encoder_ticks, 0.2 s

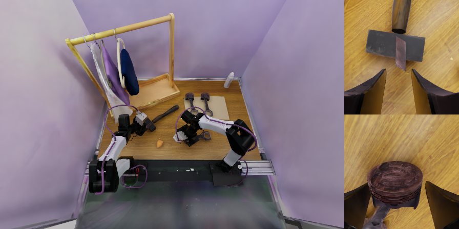R joints 44 98 59 -47 -23 -82, 191 -70 35, -23 34 -91, 80 60 2, 85. L joints 0 61 24 -7 33 28, 263 229 73, 60 -54 -59, -67 -74 1, 40. Camera -143 40 976, 49 0 -87, -1 -100 0
2544,3159,2720,1518,1783,1111,85,2053,2741,2321,1964,2427,2365,40

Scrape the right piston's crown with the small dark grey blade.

2544,3180,2715,1526,1789,1129,82,2053,2741,2321,1964,2427,2365,40
